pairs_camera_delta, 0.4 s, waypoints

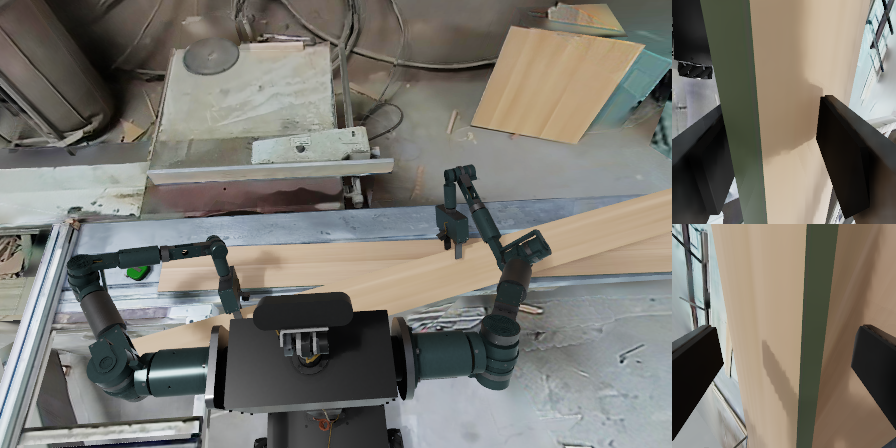R 422 95 1363, 17 90 41, -22 -37 90, 70. L -325 310 1270, 17 89 42, 22 38 -90, 35. Camera 1328, 0 -47 -88

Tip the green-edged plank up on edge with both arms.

R: position x=+2 y=+10 z=+4 rotation rx=+0.0 ry=+0.0 rz=+0.0 grip=-2 | L: position x=+0 y=+0 z=+0 grip=-35
